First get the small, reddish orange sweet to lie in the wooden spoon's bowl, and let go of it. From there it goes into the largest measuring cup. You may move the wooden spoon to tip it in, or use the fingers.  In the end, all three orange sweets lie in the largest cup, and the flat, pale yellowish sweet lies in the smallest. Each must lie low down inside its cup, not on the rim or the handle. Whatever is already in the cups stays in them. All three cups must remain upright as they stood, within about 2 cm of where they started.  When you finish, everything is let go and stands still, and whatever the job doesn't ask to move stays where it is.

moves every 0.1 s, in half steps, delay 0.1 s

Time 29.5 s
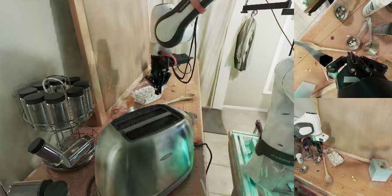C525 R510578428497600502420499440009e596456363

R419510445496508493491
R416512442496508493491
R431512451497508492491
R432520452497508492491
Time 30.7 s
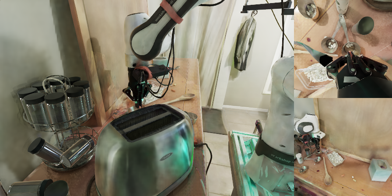C525 R490587413500600500419500442009e580459364

R487536499499506499491
R489534497499506499491
R489532497
R492532497
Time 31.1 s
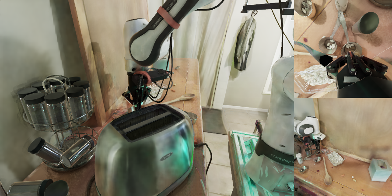C525 R490590413500600500418500442009e578460365

R492530497
R492528497
R493526496
R493520496500504500514
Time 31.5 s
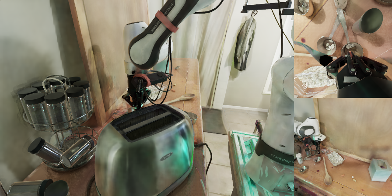C525 R489593413500600500418500443009e576461365

R494518497500504500510
R496514496499504499510
R496514496499504499508
R497514494
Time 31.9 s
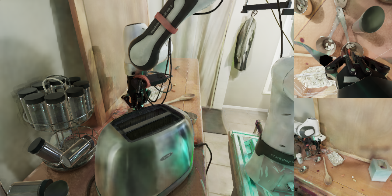C525 R489593414500600500418500443019e575461365

R496514496
R496512496
R494508497
R496504499
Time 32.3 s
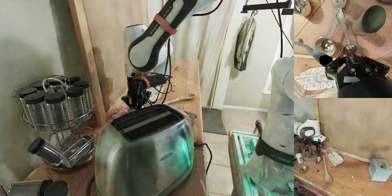C525 R489595413500600500418500443019e574461366

R496500501
R496498501
R497496503
hold
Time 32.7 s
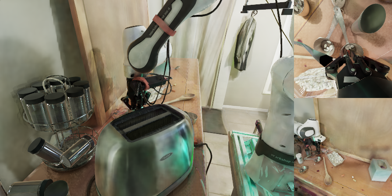C525 R488595413500600500417500444019e574461366

hold
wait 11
R501476499
R501452499
R509434508
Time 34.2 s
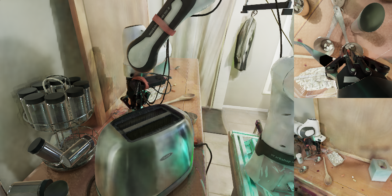C525 R488594413500600500417500444019e574461365

R517420517
R537432539
R554446559503500500500
R565462573
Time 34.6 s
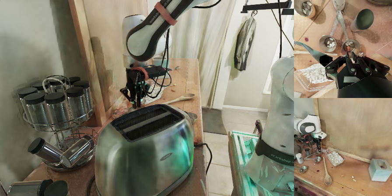C525 R490585417500600499416499446019e578460365

R570476580501496499510
R572486580501494499510
R571490579501494499509
R554490556501494499500
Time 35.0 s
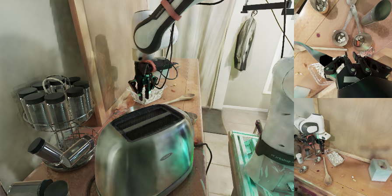C525 R498583430500600500415500448029e582459367

R552490555501492499500
R554490559501492499500
R560490571500492500500
R550490558500494500500
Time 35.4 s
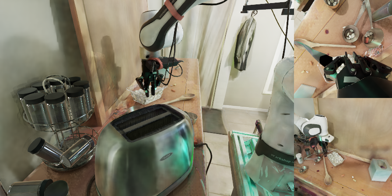C525 R505583439500600500415500448029e583459369

R550490564500494500500
R548492565500494500500
R553494575500494500500
R541496561500494500500
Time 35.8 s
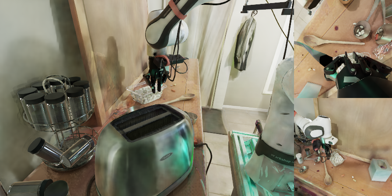C525 R513582448500600500415500448029e584459371

R540498565
R540500568
R545500576
R551502585
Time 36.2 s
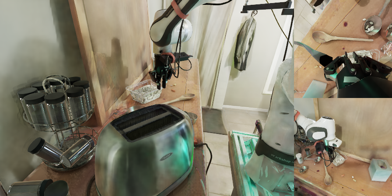C525 R520582458500600501415500448029e584460373

R554502588
R544504575
R544506575
R543506573499496499500
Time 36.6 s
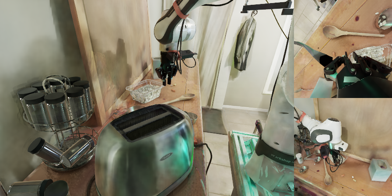C525 R528582469500600501415500448029e582461377

R533506558
R533508555
R527510549
R524508544
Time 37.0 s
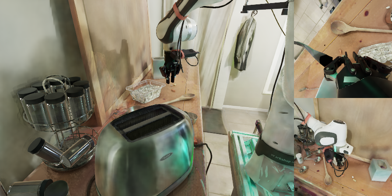C525 R533583477500600501414501449029e580463380

R523510540
R520512534
R517512531
R514510525497496500500
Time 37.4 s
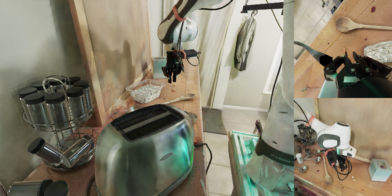C525 R536584482501600501414501448029e578465383

R511512523
R510514518
R509516517
R509512514
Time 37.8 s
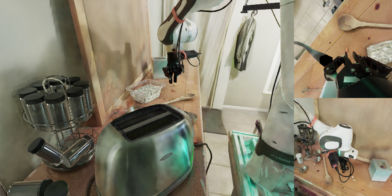C525 R537586484501600501414501449029e577466384

R506512511
R504510510
R501508510
R501506510
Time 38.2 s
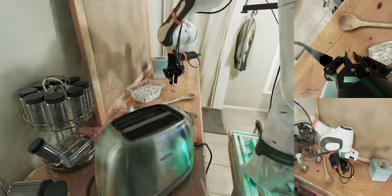C525 R538587484502600500414502449029e576466385

R501504510
R501502510
R501502510
R501500507
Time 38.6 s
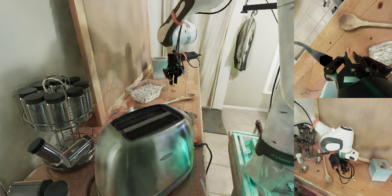C525 R538588485501600500415501448029e576467386

R499502504
hold
R494502500
hold
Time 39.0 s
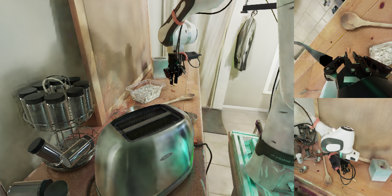C525 R538588485501600500415500447029e576467386

hold
hold
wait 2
R501516501501496501500
R501530501501492501500
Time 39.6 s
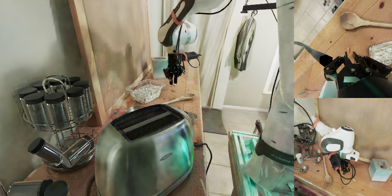C525 R538588486501600500415500447029e576467386

R503532500501492501500
R504536496500492500500
R503534494500492500500
R503530494501492501500
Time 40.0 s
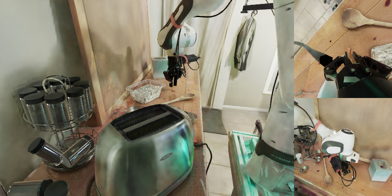C525 R538593486500600500418500443029e574469388

R503524494
R503522494
R503520492
R501520493
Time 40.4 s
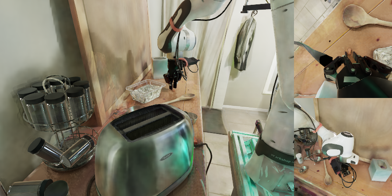C525 R538596486500600500419500442029e573470389

R501518493
R503514494
R504510493
R504506493
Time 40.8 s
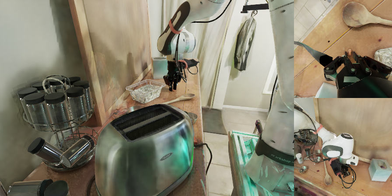C525 R538598486500600500419500441029e572470390

R504502493
R501502493
R501502493500500500471
R501500493500500500471
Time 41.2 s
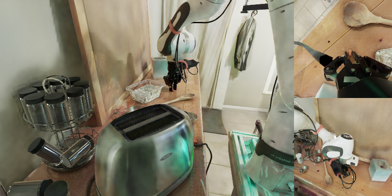C525 R538599486500600500419500441027e572471390

R501500493500500500474
R500500492500500500484
R500500492500500500491
R500500492500500500491
